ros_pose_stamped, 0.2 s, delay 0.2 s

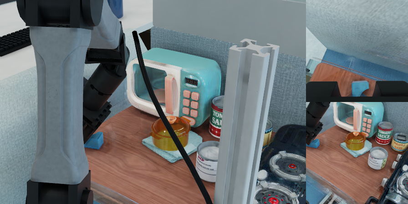R 273 224 24, -18 56 -81, 95 30 0, 14. Camera -224 -315 511, 71 51 -48, 58 -81 0
pose: {position: {x: 0.2730, y: 0.2245, z: 0.0239}, orientation: {x: -0.562, y: -0.766, z: -0.182, w: 0.253}}
gripper: {position: 0.0144}

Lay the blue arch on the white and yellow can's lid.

pose: {position: {x: 0.2729, y: 0.2245, z: 0.0239}, orientation: {x: -0.562, y: -0.766, z: -0.182, w: 0.253}}
gripper: {position: 0.0070}
